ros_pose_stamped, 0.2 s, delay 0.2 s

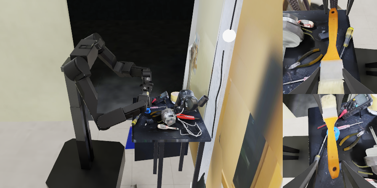R 410 -78 152, -2 67 -74, 100 -1 -3, 43. L 411 53 135, 7 -71 -70, -99 -10 0, 36. Camera 551 -1548 1251, -9 82 -56, 99 11 0
right_pose: {position: {x: 0.4099, y: -0.0777, z: 0.1515}, orientation: {x: -0.667, y: -0.653, z: -0.245, w: 0.262}}
right_gripper: {position: 0.0425}
left_pose: {position: {x: 0.4112, y: 0.0531, z: 0.1350}, orientation: {x: 0.685, y: -0.619, z: 0.285, w: 0.259}}
left_gripper: {position: 0.0357}

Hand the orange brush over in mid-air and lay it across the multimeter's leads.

right_pose: {position: {x: 0.4181, y: -0.1339, z: 0.1686}, orientation: {x: -0.668, y: -0.652, z: -0.256, w: 0.252}}
right_gripper: {position: 0.0435}
left_pose: {position: {x: 0.3895, y: 0.0845, z: 0.1182}, orientation: {x: 0.685, y: -0.622, z: 0.278, w: 0.259}}
left_gripper: {position: 0.0204}
